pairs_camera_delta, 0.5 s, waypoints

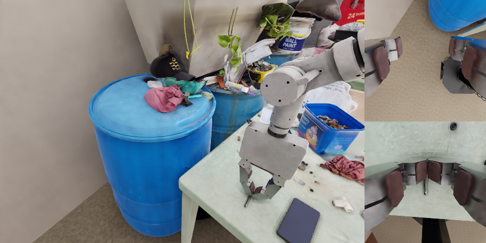R 256 260 631, 0 82 57, 76 37 -53, 13. L -511 134 349, 2 62 78, 100 -1 -1, 102. Base. Camera 578, 0 -83 -56

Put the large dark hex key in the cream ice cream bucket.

R: position x=-15 y=-2 z=+4 rotation rx=+0.2 ry=+1.0 rz=+0.6 grip=-1 | L: rotation rx=+0.1 ry=+0.0 rz=+0.0 | base forward=+0 left=+0 turn_left=+0.0
